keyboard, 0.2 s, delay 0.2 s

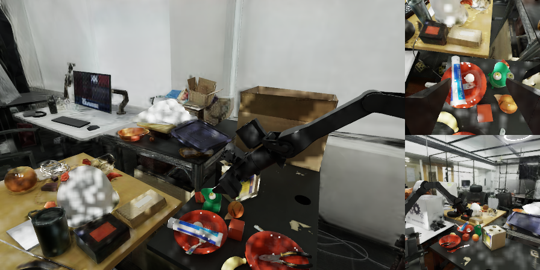R 68 372 551, -64 70 30, 42 0 91, 86. Camera 593, 1 36 93, 100 -3 0

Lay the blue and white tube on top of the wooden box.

> a9 f37 s17 q2
